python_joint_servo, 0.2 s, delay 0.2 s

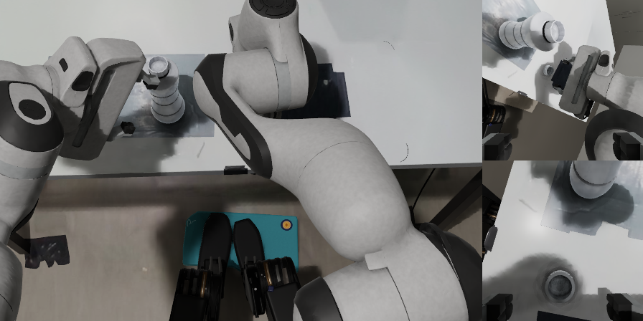R joints 22 40 -5 -82 11 123 -48, 691 -16 86, 0 10 -100, 97 26 2, 75. L joints -5 -2 8 -122 -60 119 45, 568 157 278, 23 -74 -63, 47 -48 74, 78. Camera 139 7 1127, 37 0 -93, -1 -100 0
right.servo_j([0.384, 0.696, -0.096, -1.430, 0.184, 2.146, -0.834])
right.gripper.move(0.075)
left.servo_j([-0.086, -0.030, 0.137, -2.135, -1.039, 2.083, 0.778])
left.gripper.move(0.078)

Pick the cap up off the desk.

right.servo_j([0.426, 0.721, -0.144, -1.392, 0.109, 2.101, -0.782])
right.gripper.move(0.078)
